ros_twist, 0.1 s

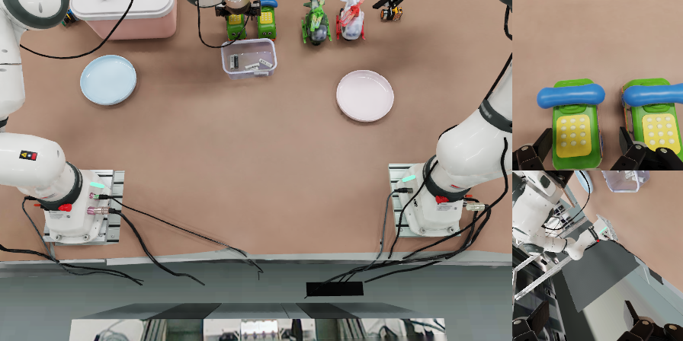R 439 -316 318, -58 81 -12, -44 -42 -79, 89. L 583 34 71, 34 0 -94, -2 -100 -1, 82. Camera -242 -14 1030, 28 0 -96, -2 -100 -1

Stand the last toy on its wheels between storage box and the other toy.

right_twist: {linear: {x: 0.000, y: 0.000, z: 0.000}, angular: {x: 0.00, y: 0.00, z: 0.00}}
right_gripper: {position: 0.089}
left_twist: {linear: {x: -0.047, y: -0.001, z: 0.175}, angular: {x: 0.00, y: 0.00, z: 0.00}}
left_gripper: {position: 0.082}
